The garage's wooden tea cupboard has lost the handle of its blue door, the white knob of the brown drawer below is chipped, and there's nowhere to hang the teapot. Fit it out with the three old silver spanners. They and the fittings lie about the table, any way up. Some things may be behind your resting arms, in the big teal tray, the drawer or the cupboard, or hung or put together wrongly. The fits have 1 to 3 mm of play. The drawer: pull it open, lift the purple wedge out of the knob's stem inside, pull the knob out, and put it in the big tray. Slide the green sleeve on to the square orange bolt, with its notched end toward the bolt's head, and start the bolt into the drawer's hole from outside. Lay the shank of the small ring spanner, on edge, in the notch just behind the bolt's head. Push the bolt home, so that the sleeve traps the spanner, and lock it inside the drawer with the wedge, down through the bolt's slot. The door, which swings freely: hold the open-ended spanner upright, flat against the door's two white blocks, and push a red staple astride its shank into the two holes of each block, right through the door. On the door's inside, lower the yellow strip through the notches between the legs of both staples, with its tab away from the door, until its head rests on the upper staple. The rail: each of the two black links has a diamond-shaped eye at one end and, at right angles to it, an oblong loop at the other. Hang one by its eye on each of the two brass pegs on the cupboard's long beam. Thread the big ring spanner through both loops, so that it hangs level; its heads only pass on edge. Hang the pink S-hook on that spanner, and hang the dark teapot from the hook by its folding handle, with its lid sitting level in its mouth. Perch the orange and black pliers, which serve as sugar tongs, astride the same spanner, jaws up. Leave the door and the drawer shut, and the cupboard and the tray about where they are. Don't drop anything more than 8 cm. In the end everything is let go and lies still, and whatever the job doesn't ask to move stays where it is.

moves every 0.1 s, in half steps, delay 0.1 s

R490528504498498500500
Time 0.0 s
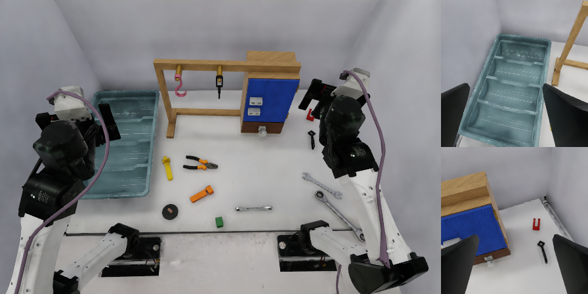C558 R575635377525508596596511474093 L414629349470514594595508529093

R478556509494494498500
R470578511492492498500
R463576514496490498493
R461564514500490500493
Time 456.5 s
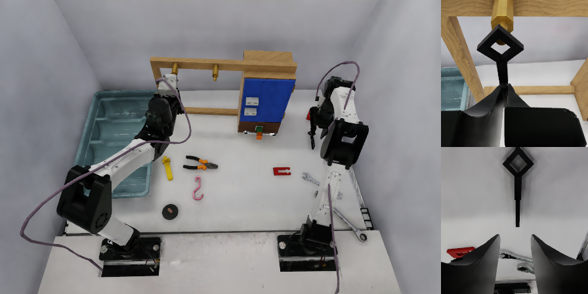C558 R601722400499600503599502485038 L459666409506501600600500494006

R500504500
R500504500 L502504500
R500504500 L500504500
R500504500 L500504500
R500504500
R500504500
R500504500
R500504500
R500504500
R500504500
R500504500
R500504500
R500504500
R500504500
hold
R500504500
R500504500 L500504504
R500504500 L500504506
L500504508
L502500510
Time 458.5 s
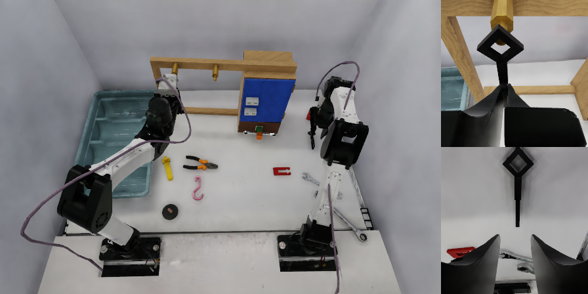C558 R601722400499600503599502485038 L459666409506502600600500494006

L502494510
L501494512
L501496512
L501498512
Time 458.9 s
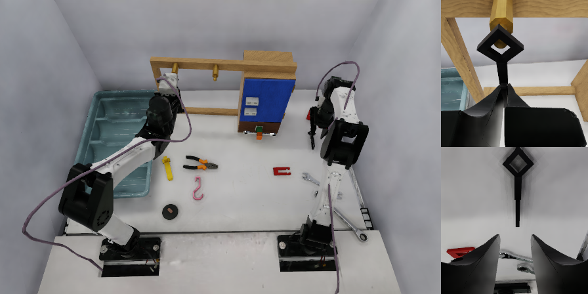C558 R601722400499600503599502485038 L460666410506502600600500494006

L500500508
L502500506
hold
hold
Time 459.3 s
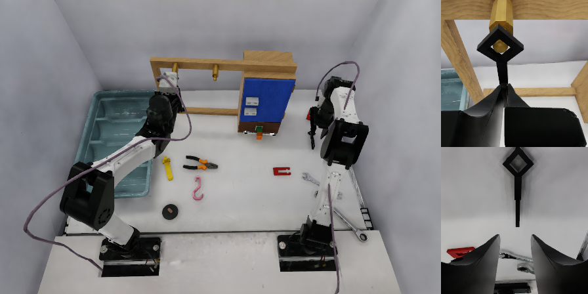C558 R601722400499600503599502485038 L460666411506502600600500494006

hold
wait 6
L500500502
L500498504500502500495
L500498510
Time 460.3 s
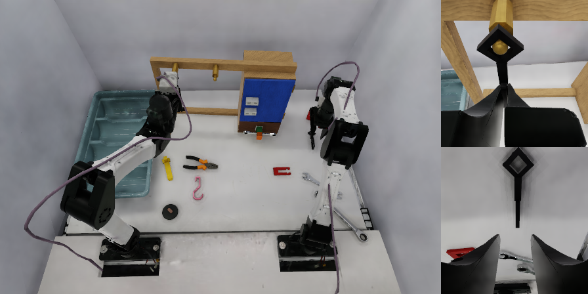C558 R601723400499600503599502485038 L460666412506502600600500494006

L501498512
L501498514
L501496512
L500494508
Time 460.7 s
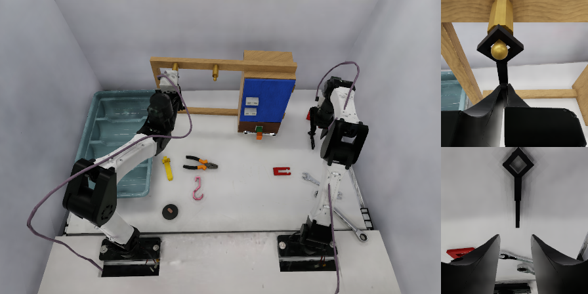C558 R601723400499600503599502485038 L460667414506502600600500494006

L500494504
L500494500
L500494498
L500494498
L500494498
L500494498
L500494500
L500494498
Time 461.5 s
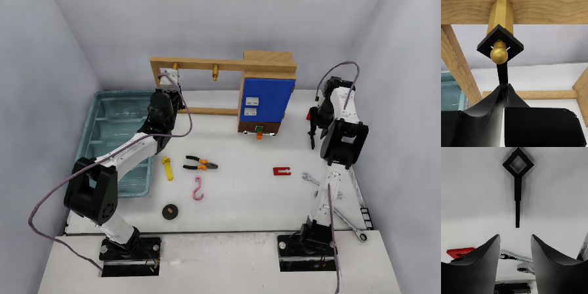C558 R601723400499600503599502485038 L460667415506502600600500494006

L500494498
L500494498
L500494498
L500494498
L500494498
L500494498
L500496498
L500496498
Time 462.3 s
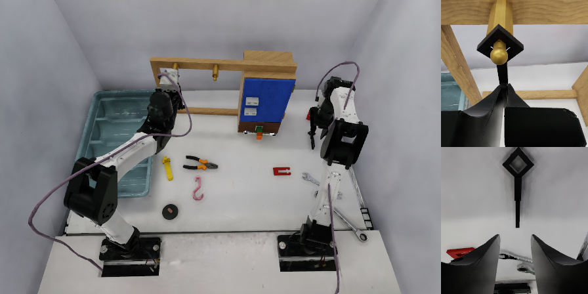C558 R601723400499600503599502485038 L460667415506502600600500494006

L500496498
L500496498
L500496498
L500496498
L500496498
L500496498
L500496498
L500496498
L500498498
L500500498
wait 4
L500500498502500500514
L500500498502500500512
L498502498502500500511
L498504498
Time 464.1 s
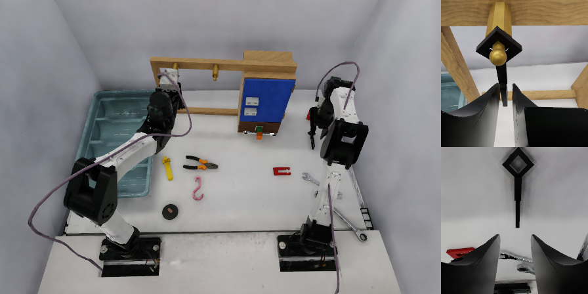C558 R601723400499600503599502485038 L460666415507502600600500493017

L498506498
L496508500
R503498514510500498500 L495510482
R503498528520500497500 L494510466
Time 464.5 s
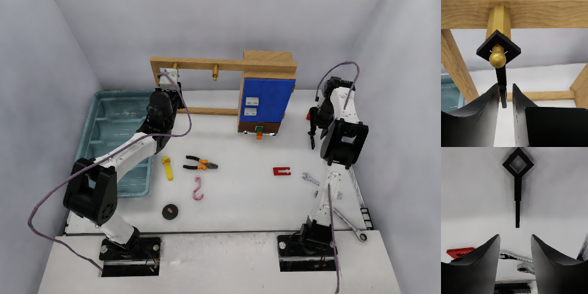C558 R601723400499600503599502485038 L460665414508501600600499492017

R506496534524500495500 L494512454
R506478540526500495500 L494514454
R508458544530500495500 L496518462
R506448540528500495500 L499526470496496502500
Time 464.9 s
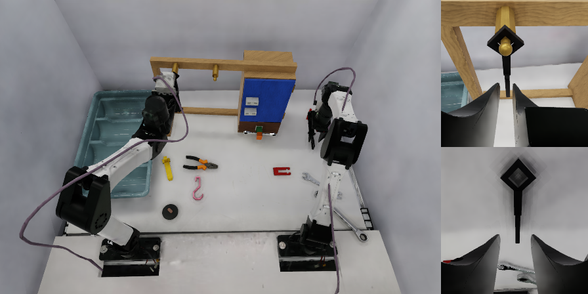C558 R601729401499600504599501485038 L459663409509499600600499491017

R503448532526500495500 L497532476494494504500
R503452528522500497500 L495530478494494504500
R501458524520500497500 L495528478494494504500
R501458524520500497500 L493528476494494504500
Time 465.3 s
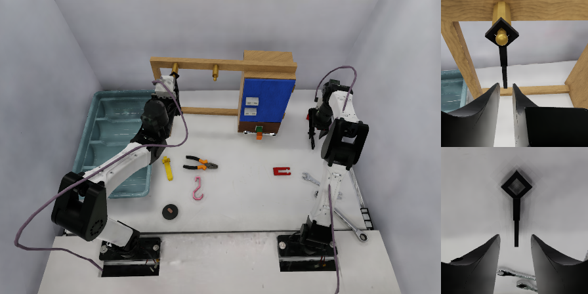C558 R602728404501599510599501485038 L459663405510499600600499490017

R501458522520500497500 L493530480494494504500
R501456520518500497500 L493534486492492504500
R501454520518500497500 L494534492492492504500
R501454518516500497500 L494536496492492504500
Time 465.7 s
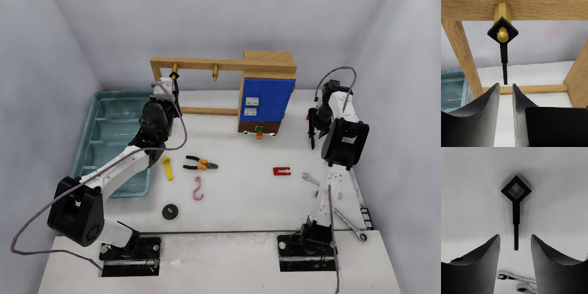C558 R602728405501599513599501485038 L459662403510498600600498490017

R501454516514500499500 L494536496492494504500
R501456514514500499500 L494536496492494504500
R499456514514500499500 L496536496492494504500
R499456514514500499500 L496534496492494504500
R499454514514500499500 L496534496492494504500
R499456514514500499500 L496534496492494504500
R499454514514500499500 L496534496492494504500
R499456514514500499500 L496534496492494504500
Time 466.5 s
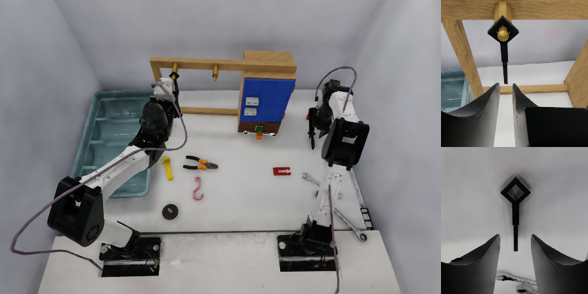C558 R603728405501599513599501485038 L459662403509498600600498491017

R499456514514500499500 L496532498492494504500
R499456514514500499500 L496522500494496504500
R499454514514500499500 L496516502
R499456514514500499500 L498514502
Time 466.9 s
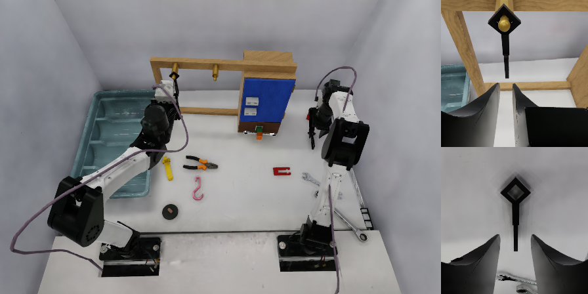C558 R603728405501599513599501485038 L459665402507500600600499493017

R499458514512500499500 L498514502
R499468512510500500500 L498514502
R498474510508500500500 L500514502
R498474510508500500500 L500514502
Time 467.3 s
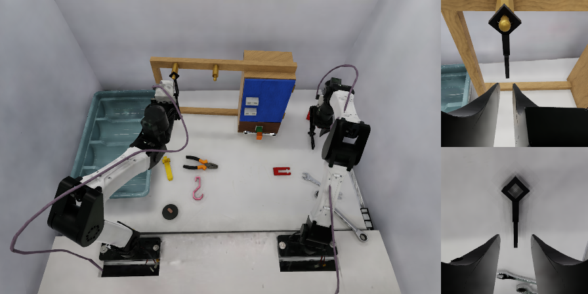C558 R603726406502599516599500485038 L459665402507500600600499493017

R498474510508500500500 L500512502
R498474510508500500500 L500512502
R498474510508500500500 L500512502
R498474510508500500500 L500512502
R498476510508500500500 L500510502
R498482508506500500500 L500510502
R498490508 L500510502
R498498506 L500510502
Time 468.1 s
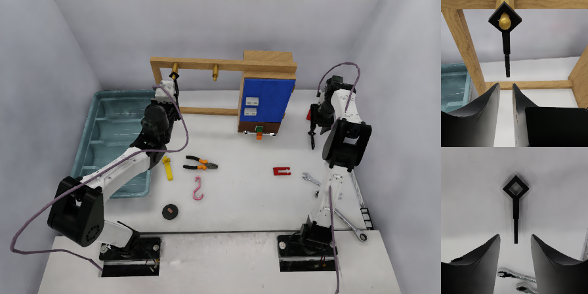C558 R603723406502598518599501485038 L458665402507500600600500493017

R498500506 L500510502
R498500506 L500508502
R500516508502500500494 L500508502
R500528508502500500494 L500508502
R500538508500500500495 L500508502
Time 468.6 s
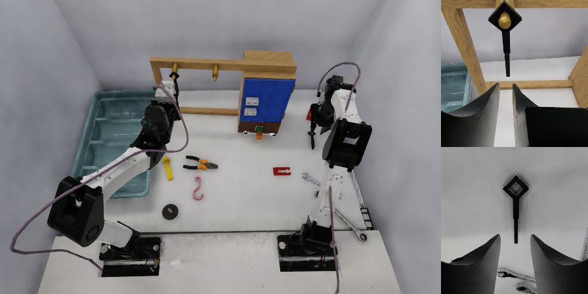C558 R603723407502598519599501485035 L458665402507501600600500493017

R498544504 L500508502
R498544502 L500506502
R498548500 L500506502
R498552498494500502500 L500506502
